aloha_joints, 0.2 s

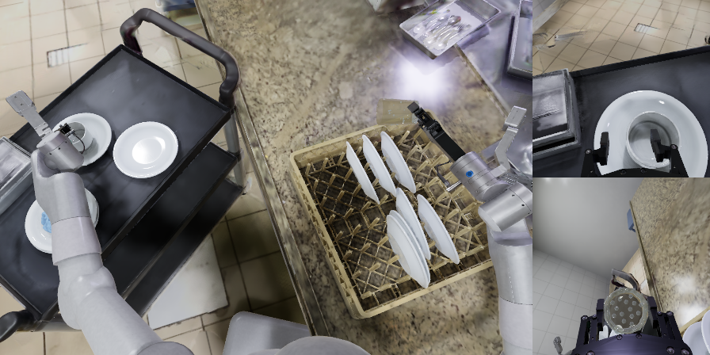R joints 51 46 -29 -91 129 29 -22, 626 -148 391, 76 65 -8, 29 -44 -85, 50. L joints -48 54 12 -45 -66 41 36, 505 792 170, 44 67 -60, 84 -54 1, 50. Camera 121 80 1026, 41 9 -91, 22 -98 0
[-0.838, 0.939, 0.211, -0.792, -1.145, 0.715, 0.629, 0.70, 0.894, 0.805, -0.510, -1.582, 2.250, 0.509, -0.375, 0.71]

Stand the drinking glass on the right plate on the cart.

[-0.838, 0.939, 0.211, -0.792, -1.145, 0.715, 0.629, 0.71, 0.981, 0.609, -0.532, -1.509, 2.268, 0.425, -0.217, 0.13]
